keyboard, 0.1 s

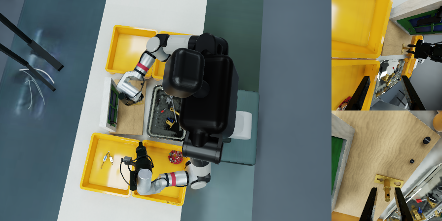R -195 1382 342, 0 100 0, 93 0 38, 31. L -136 1312 49, -13 71 69, -14 -70 70, 63. Camera 1457, 0 98 20, 100 0 0

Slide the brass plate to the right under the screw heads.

R> f4 L> x1
